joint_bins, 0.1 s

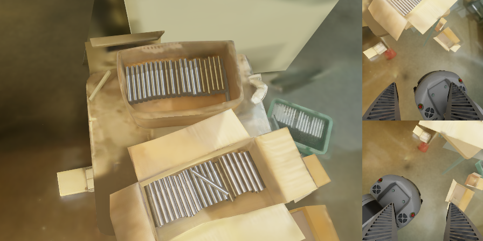R joints 39 -65 -88 -118 137 -78 -44, 405 -171 936, 6 16 -99, 70 -71 -7, 119. L joints -24 65 73 -110 -150 71 59, 450 160 935, 11 -24 -96, -46 -87 17, 119. Base. Camera 743 67 1508, 32 -4 -95, -2 -100 3

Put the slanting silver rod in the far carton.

128 128 128 128 128 128 128 253 128 128 128 128 128 128 128 253 132 128 128
